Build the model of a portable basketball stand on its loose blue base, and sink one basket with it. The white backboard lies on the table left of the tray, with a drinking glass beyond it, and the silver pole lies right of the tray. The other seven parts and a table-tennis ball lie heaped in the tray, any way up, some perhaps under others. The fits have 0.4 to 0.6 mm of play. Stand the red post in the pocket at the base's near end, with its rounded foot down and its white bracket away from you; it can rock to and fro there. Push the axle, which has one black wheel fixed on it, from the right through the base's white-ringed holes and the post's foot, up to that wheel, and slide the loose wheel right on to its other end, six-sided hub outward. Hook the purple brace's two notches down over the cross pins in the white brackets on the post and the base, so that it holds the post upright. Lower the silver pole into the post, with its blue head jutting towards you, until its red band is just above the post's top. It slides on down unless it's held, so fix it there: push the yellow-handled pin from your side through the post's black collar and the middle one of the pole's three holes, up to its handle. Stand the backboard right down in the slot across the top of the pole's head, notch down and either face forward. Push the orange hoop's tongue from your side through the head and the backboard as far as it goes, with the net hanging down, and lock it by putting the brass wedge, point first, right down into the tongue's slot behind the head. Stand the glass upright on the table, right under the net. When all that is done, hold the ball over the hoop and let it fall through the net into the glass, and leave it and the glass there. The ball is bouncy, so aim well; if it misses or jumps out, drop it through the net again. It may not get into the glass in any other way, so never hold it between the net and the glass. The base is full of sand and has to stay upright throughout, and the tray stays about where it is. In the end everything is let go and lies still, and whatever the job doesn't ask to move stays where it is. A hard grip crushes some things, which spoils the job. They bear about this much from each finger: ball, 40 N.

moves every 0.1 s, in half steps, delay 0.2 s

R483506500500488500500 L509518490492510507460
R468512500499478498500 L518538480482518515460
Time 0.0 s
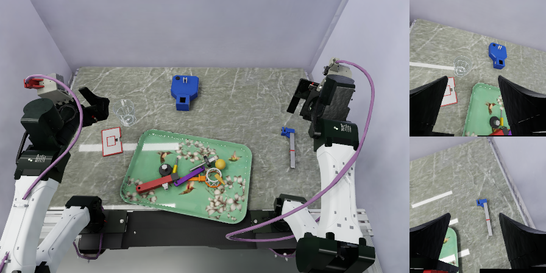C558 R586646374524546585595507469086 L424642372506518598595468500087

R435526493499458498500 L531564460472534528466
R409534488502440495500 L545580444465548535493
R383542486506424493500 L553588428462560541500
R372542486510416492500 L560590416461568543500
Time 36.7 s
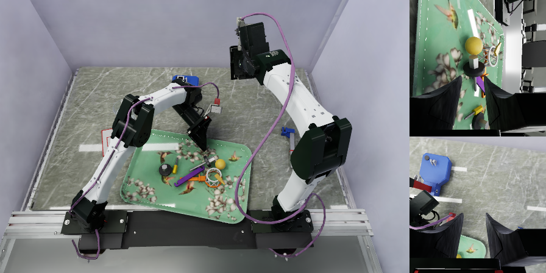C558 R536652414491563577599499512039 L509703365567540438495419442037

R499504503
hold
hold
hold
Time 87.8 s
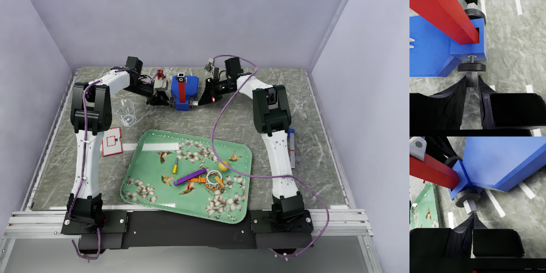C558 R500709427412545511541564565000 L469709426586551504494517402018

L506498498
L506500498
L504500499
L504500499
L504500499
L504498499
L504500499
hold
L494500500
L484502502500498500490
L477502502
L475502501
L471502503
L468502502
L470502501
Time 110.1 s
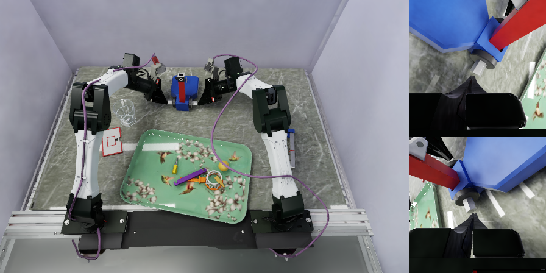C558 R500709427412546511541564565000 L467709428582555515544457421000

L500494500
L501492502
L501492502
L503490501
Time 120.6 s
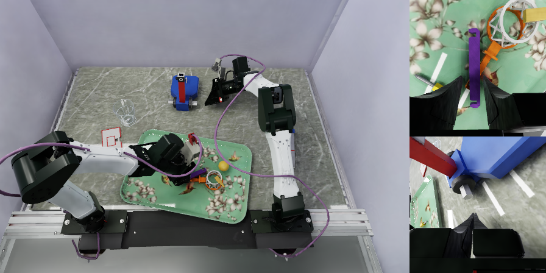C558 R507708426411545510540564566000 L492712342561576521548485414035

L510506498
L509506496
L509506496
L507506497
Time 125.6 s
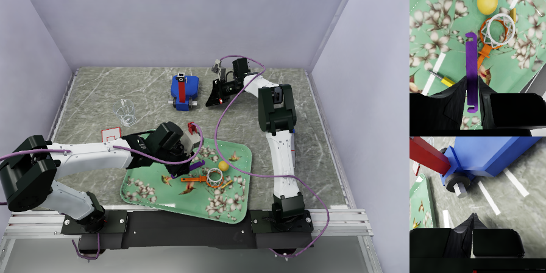C558 R509712425415551514545557568000 L489699346561576523554482418018

R486400540573490461500 L395428561489464483490
R475416557566492461500 L398430551486464475490
R469436570554494468500 L418432547478468461490
R467442575545496474500 L439430548473470448490
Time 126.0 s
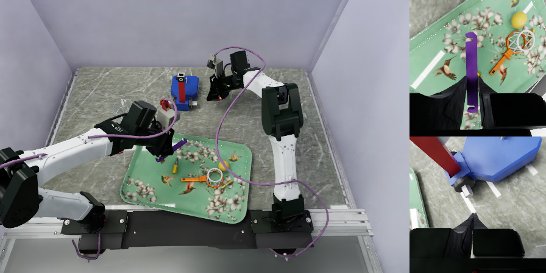C558 R507699429423558527549526583000 L473687360561571536570474433018

R474466560533498481500 L471436559465478434490
R482496537519500484500 L496442566461484423490
R494520511506500487500 L518466579454488421490
R499520503501498491500 L526482589449490425490
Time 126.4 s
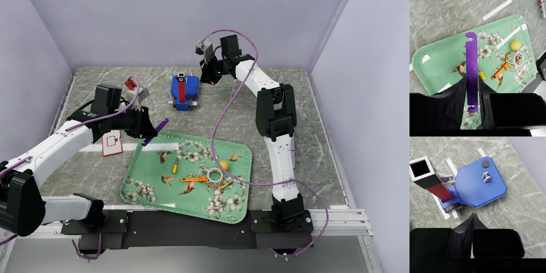C558 R502688440427556539549503587000 L464678370568560542572453449018

R500512500502498493500 L528492605449486436490
R502506499502498495500 L525498617451480446490
R500504500 L519504630457470461490
R499504498 L514510634459462471490
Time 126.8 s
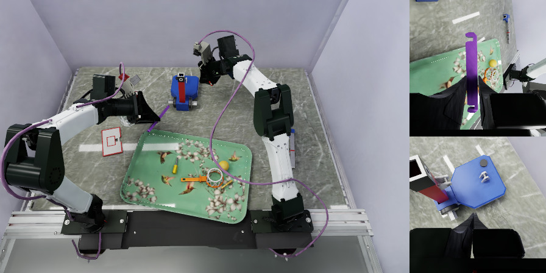C558 R501690441428558539549501587000 L466679386581546536556422474018

R499504498 L508510641464454480490
L501514646466448485490
L496516650468440491490
L495518652469438493490
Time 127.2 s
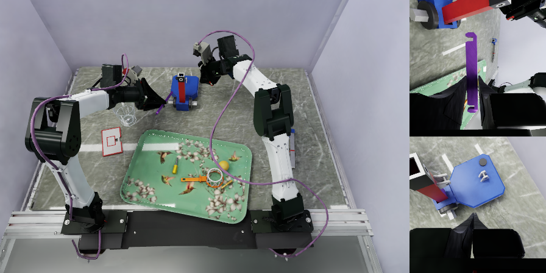C558 R501690441429559539548500588000 L469682409580542542546411502018

L496516648471436492490
L498514643475436491490
L507514626475442486490
L511512616478448483490
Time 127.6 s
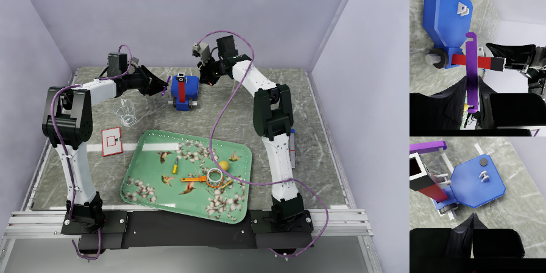C558 R501690440429559539548499588000 L468683430570545556539411523018

L521510597479458478490
L528508583479468474490
L542510559479482469490
L554512539478494466490
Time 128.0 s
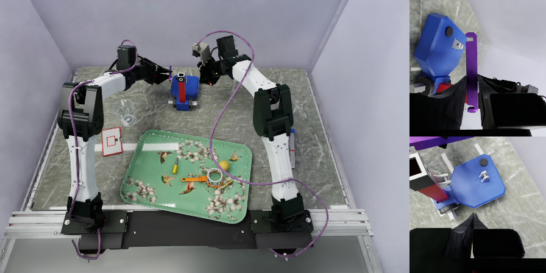C558 R501690440429559539548499588000 L471684447561545565524411538018

L558516516481504467490
L562514499483514468490
L553514488487516473490
L544512485492516480490
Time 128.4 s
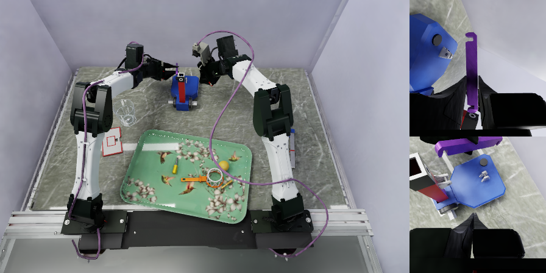C558 R501690440429559539548499588000 L479687453566541563508413549018

L528510485495512487490
L518510486497508493490
L513508490499506496490
L510508492
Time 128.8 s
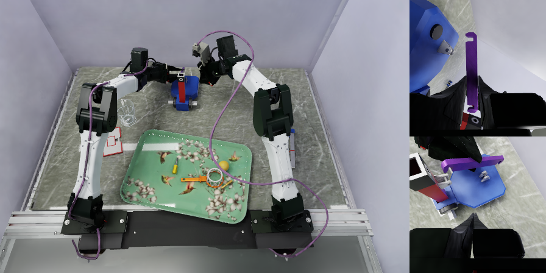C558 R501690440429559539548499588000 L483689452572539558504415552018

L508510493
L508510493
L508512493
L509512494
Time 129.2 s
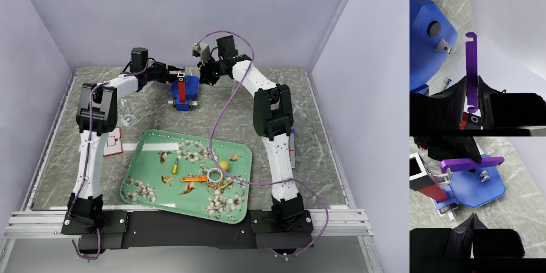C558 R501690440429559539548499588000 L483688451573538557503415552018

L507512495
L507512495
L503510497
L499506498
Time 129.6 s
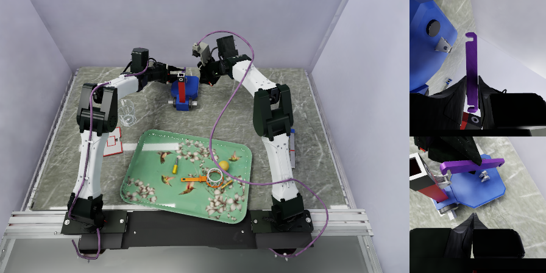C558 R501690440429559539548499588000 L484689451574538556504415552018

hold
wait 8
L497504497502500499490
L495504498
L495504498
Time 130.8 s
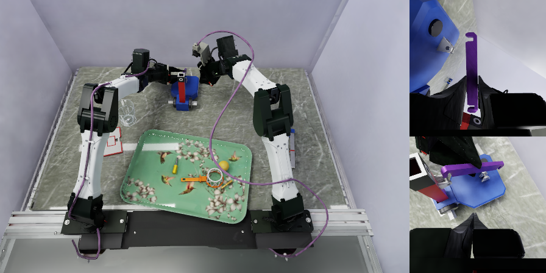C558 R501690440429559539548499588000 L485690451574538556504415552018

L499496498
L499496498
L501498497
L501496497
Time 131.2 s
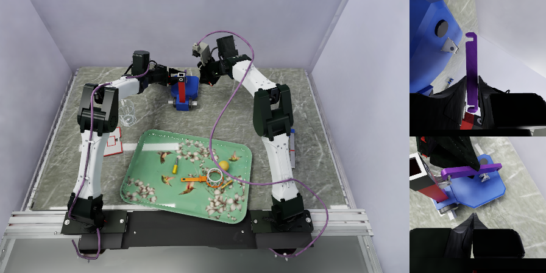C558 R501690440429559539548499588000 L485691450574538556504415552018

L502492499
L500492500
L500492500
L500492500
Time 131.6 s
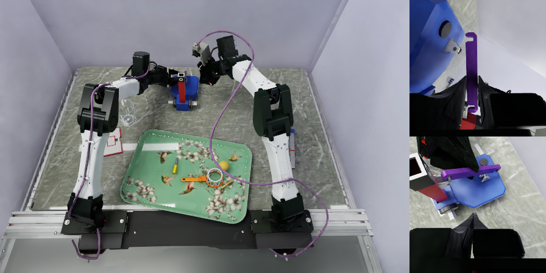C558 R501690440429559539548499588000 L484692450574538556504415552018

L500492500
L500490500
L498490501
L500490500
L500490500
L500490500
L500490500
L500490500
L500490500
L500490500
L500490500
L500492500
L501490502
L501490502
L501490502
L499490503
L499490503
L501492502
L501494502
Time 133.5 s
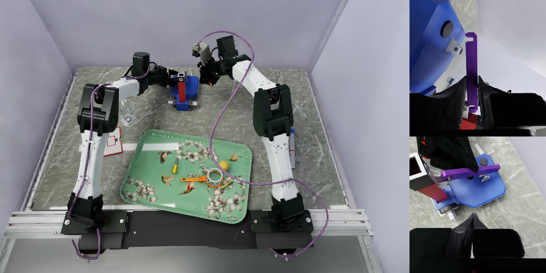C558 R501690440429559539548499588000 L484692450574537556504415552018

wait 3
L498500501
L494502500502498499490
L499502498
L502504495504500499490
L504508494
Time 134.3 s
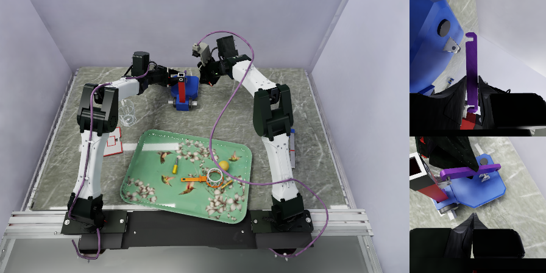C558 R501690440429559539548499588000 L484691450574537556504414551018

L502510495
L499512496
L495512498503498501490
L494514496
